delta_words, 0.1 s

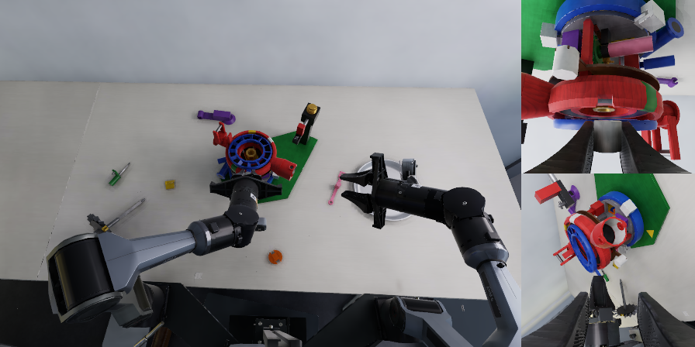R 192 627 261, -69 57 44, 16 71 -68, 35. L -33 695 317, 3 64 77, -100 0 4, 18. Camera 871, 0 91 42, 100 0 0

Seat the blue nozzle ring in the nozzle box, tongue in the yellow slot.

R right 0 open 1 L right 3 down 1 away 6 tipaway 0 close 14
